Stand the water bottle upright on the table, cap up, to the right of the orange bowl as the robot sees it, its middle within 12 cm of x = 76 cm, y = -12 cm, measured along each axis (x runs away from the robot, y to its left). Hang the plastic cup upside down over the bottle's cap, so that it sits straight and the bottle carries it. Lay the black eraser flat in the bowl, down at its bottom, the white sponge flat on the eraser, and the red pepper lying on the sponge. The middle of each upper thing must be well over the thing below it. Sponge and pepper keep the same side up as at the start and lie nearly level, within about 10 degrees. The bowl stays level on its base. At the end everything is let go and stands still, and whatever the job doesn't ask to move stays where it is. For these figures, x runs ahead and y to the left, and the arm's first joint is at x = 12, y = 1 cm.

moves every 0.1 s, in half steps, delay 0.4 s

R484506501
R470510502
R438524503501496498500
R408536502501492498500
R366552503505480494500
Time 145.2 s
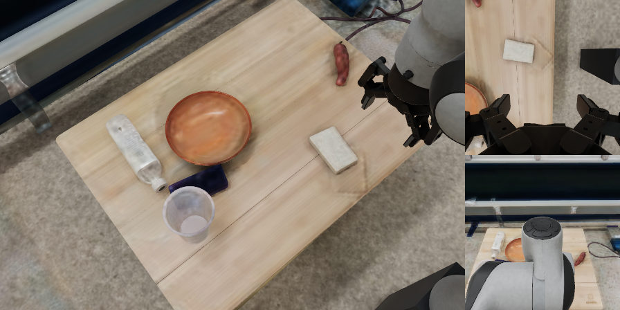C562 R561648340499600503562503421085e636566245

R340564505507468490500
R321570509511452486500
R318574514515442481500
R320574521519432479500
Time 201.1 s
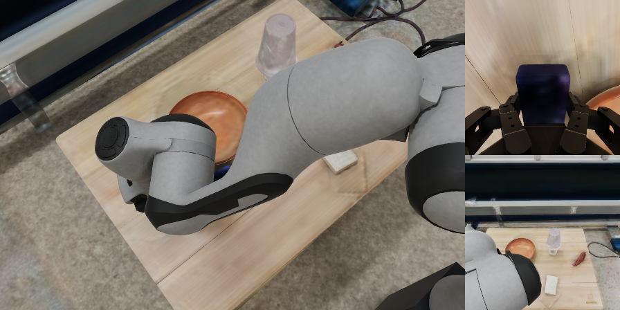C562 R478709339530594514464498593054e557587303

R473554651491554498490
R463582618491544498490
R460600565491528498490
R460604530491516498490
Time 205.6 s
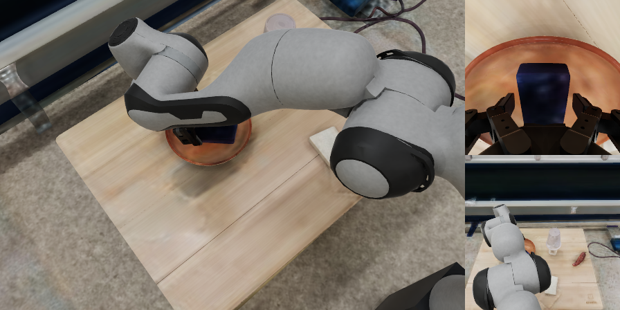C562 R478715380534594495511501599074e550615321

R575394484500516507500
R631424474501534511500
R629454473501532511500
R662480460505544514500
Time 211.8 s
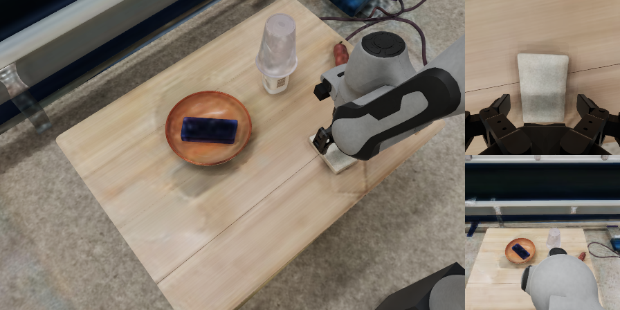C562 R559714367499600500589501546085e596564303

R492514514
R492512514
R492510514
R493512512
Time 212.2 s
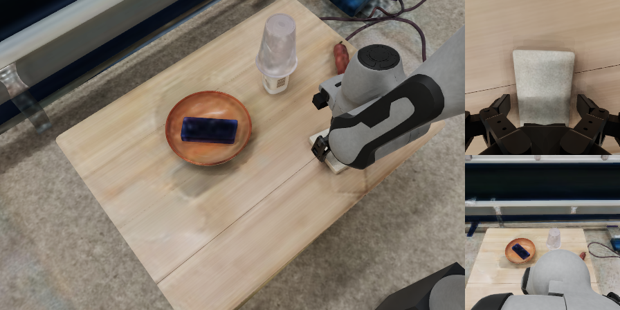C562 R559720366500600499589501546085e593567307

R493512512
R494512511
R494512511
R494512511
R494512511
R494512511
R494512511
R496510509
R498506506
R498504503
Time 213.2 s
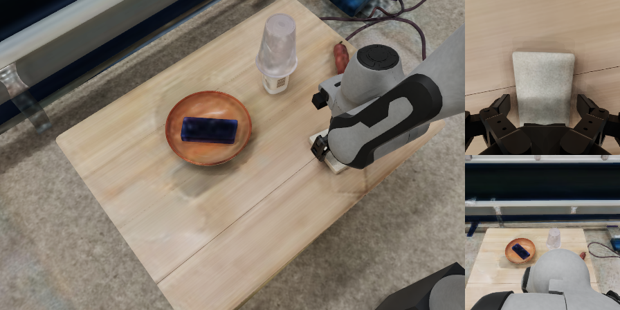C562 R559720366499600499589501546085e593567308

hold
hold
hold
R500500503502500501478
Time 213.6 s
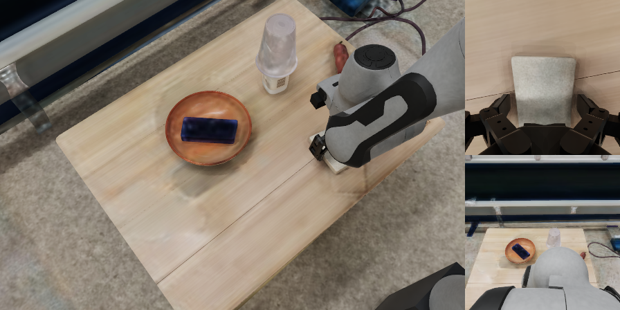C562 R558722367500600499589501545085e592568309

R502500501500500500478
R502500501500500500481
R501500498500500500490
hold
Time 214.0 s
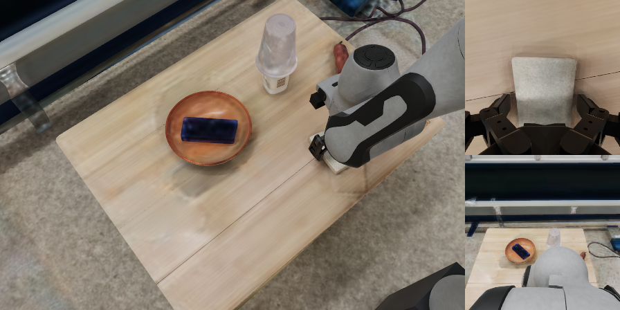C562 R558722367500600499589501545083e591568309

hold
hold
hold
hold
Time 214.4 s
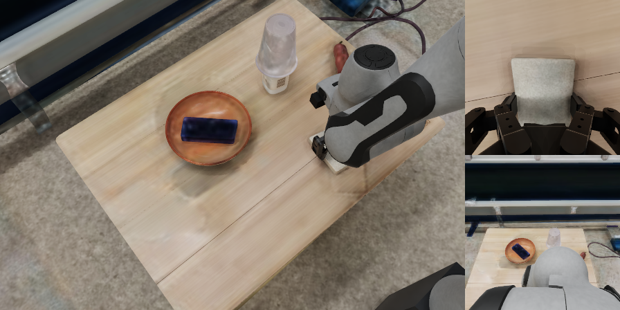C562 R558722368499600499589501545063e592568309

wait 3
R501486498
R501472498
R501440498
R503408500
R505402496
R506406495
R512434491
R514460488
R518480486
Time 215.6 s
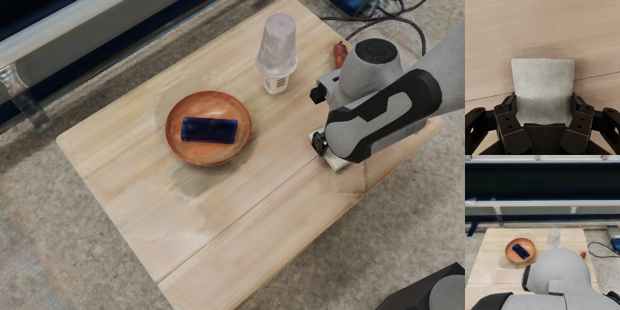C562 R557717368499600499589502545063e594566306

R518490486499500494500
R517492488499500494500
R514490491
R513488493
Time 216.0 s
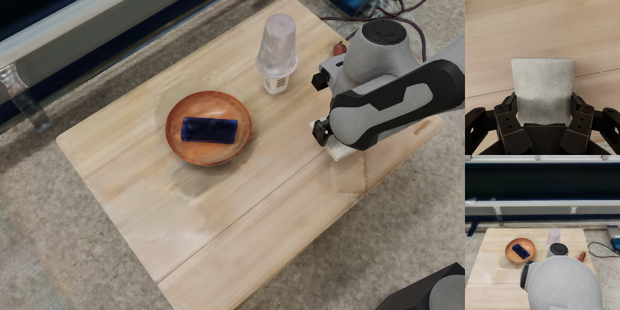C562 R556708369497600500589503545063e598563300

R513488493
R513488493
R513488493
R513488493
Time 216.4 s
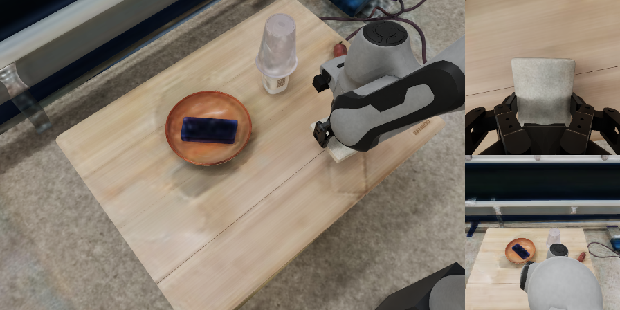C562 R556708368497600500589503545063e598563299

R513488493
R512488494
R508490493
R504494495
R501498496
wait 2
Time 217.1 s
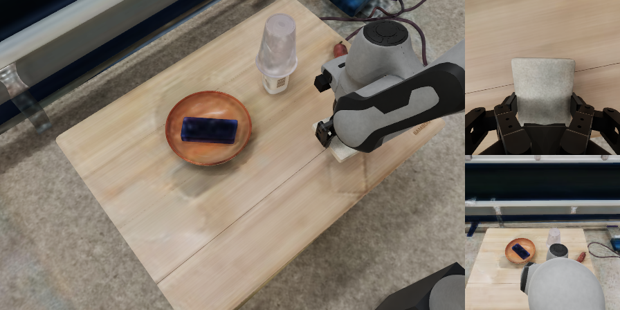C562 R558707368499600500589501545063e599562299

hold
hold
hold
hold
hold
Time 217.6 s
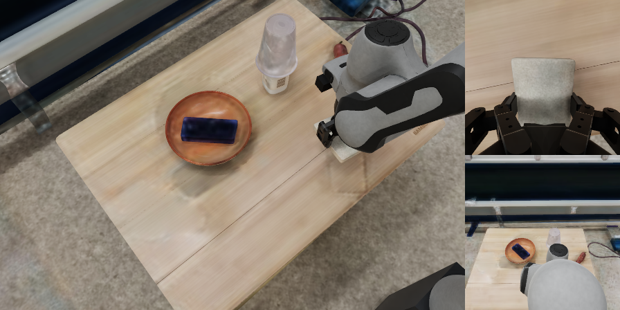C562 R558707368499600500589501545063e599562298

R485494503
R471488505
R435480513500490500500
R404472520500482500500
R365474528500460500500
R340480534500442500500
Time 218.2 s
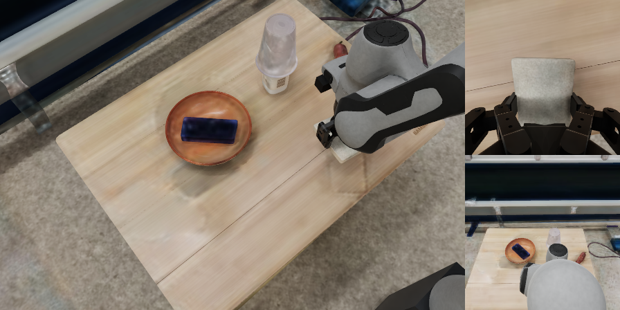C562 R558707367500600500589501545063e599562298

R327496539497426500500
R322510542496418499500
R323522546496414499500
R321528549496412499500
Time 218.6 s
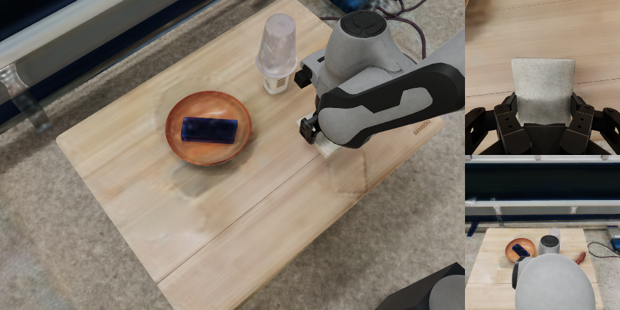C562 R545701369500600501583500555063e597562297

R324530549497414500500
R322528548497418500500
R335532545496436502500
R346536543494452501500
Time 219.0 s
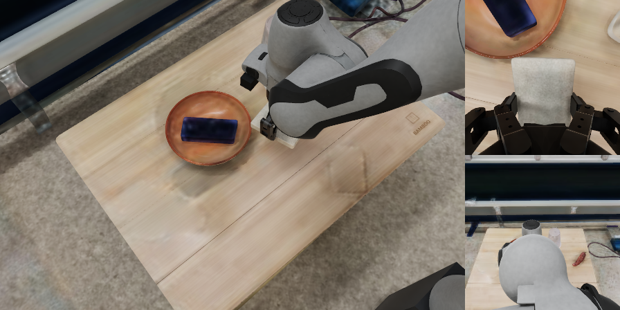C562 R520698372500600501555499583063e588567303

R378550537494470501500
R403564534496480502500
R435566526496488502500
R458562518496492502500
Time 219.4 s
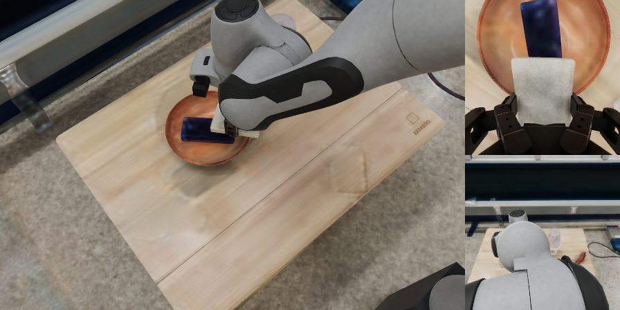C562 R497699376500600502521498598063e577576312

R472544514496494502500
R477526513498494503500
R479514511498494503500
R480508510499494504500
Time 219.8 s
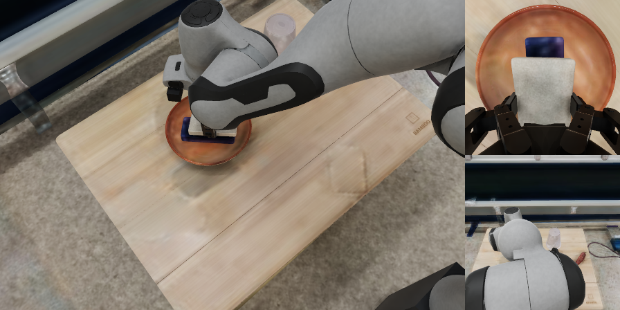C562 R486705379501600501513499599063e570584317

R481508508498494503500
R482510507498494503500
R482510507498494503500
R484512505498496503500
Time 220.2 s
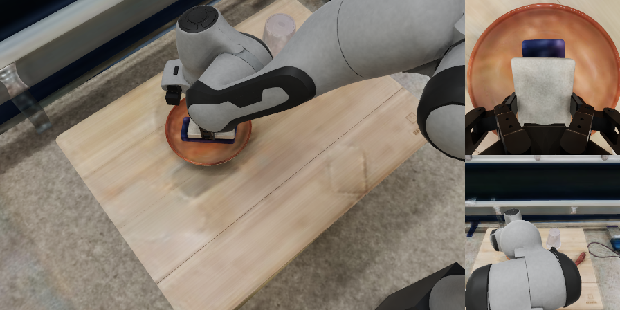C562 R485708379501600501512499599063e568587319

R484512505498496503500
R484512505498496503500
R484512505498496503500
R484512505498496503500
R485512503498496503500
R488510503
R492506501
R494502501
R494500501
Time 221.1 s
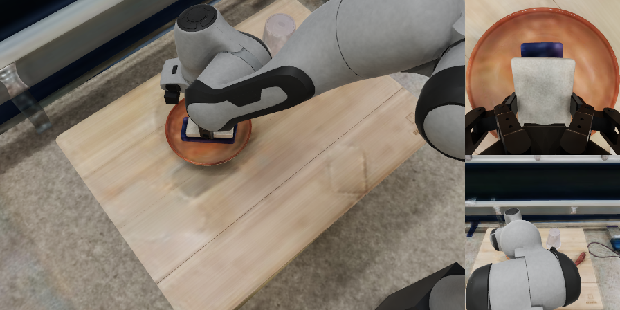C562 R484709380501600501511499599063e568588319

R496498499
R497498500
hold
hold
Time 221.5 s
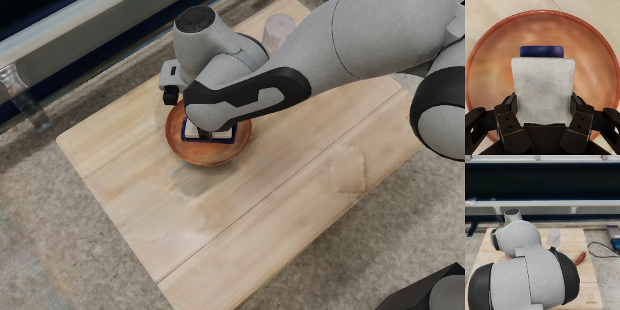C562 R483710380501600500511499599063e567589320

R497506500
R498510499
R497514500
R497514500
R496510502498500503522
R496506502499500504522
R496502502499500504519
R496500502499500504511
R496484502
